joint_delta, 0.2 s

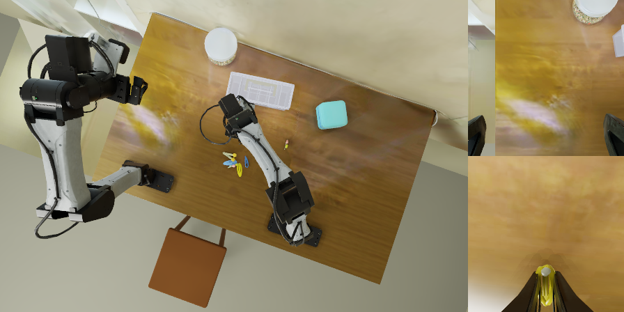R joints 49 126 97 -60 1 41, 281 20 30, 4 1 -100, 14 -99 0, 14. L joints 13 77 98 -85 7 11, 271 345 308, 46 0 -89, 2 -100 1, 98. Camera 157 -3 942, 3 2 -100, 34 -94 -1

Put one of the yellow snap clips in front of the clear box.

R497506487517500498497
